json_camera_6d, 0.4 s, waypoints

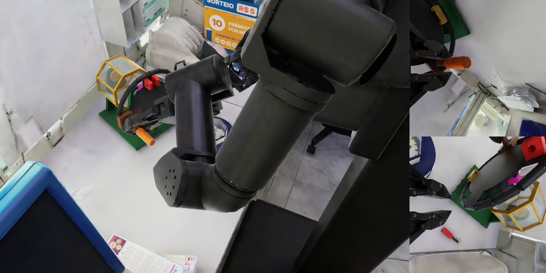R -51 -103 1090, -69 37 62, 15 -76 63, 26. L -197 -27 931, -83 28 47, -51 -7 -86, 27. Camera 847, 0 -64 -77
{"right": {"position": [-0.051, -0.103, 1.090], "rotation": [-0.707, -0.530, -0.469, 0.154, -0.762, 0.629], "gripper": 0.026}, "left": {"position": [-0.197, -0.027, 0.931], "rotation": [0.207, 0.957, -0.206, -0.510, -0.074, -0.857], "gripper": 0.027}}

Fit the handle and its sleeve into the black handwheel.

{"right": {"position": [-0.052, -0.103, 1.090], "rotation": [-0.707, -0.530, -0.469, 0.154, -0.762, 0.629], "gripper": 0.026}, "left": {"position": [-0.172, -0.035, 0.920], "rotation": [0.210, 0.955, -0.207, -0.517, -0.071, -0.853], "gripper": 0.033}}
